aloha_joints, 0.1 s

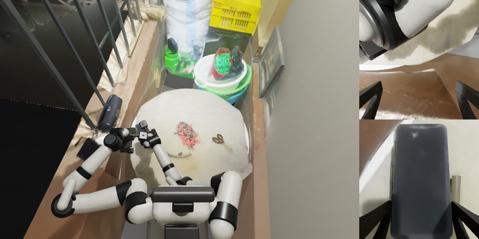R joints 16 -35 -37 -80 -31 61 2, 475 208 53, 53 30 -79, 49 -87 -1, 69. L joints 37 91 67 -148 21 38 -89, 337 254 222, 0 -17 -99, -100 0 0, 86. Camera -117 27 1242, 52 -2 -86, 0 -100 3
[0.645, 1.585, 1.168, -2.585, 0.364, 0.659, -1.546, 0.95, 0.286, -0.607, -0.653, -1.403, -0.548, 1.058, 0.035, 0.76]

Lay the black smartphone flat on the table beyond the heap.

[0.645, 1.585, 1.168, -2.585, 0.364, 0.659, -1.546, 0.96, 0.207, -0.518, -0.611, -1.505, -0.540, 1.106, -0.075, 0.49]
